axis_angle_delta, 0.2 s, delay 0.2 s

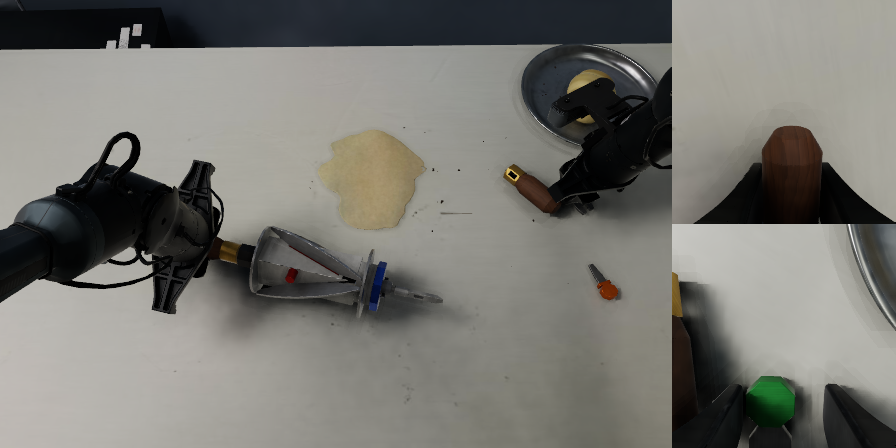R 475 -298 13, 20 12 -97, 48 -87 -1, 41. L 381 176 36, 32 -6 -94, 91 -24 33, 28. Camera 66 22 640, 49 -1 -87, -1 -100 0

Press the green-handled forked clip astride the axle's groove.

right position: 0.1 0.2 -0.2; rotation: 0.60 -0.74 0.29 0.9; gripper: 4.0
left rotation: -0.28 -0.88 -0.38 0.1; gripper: 0.0
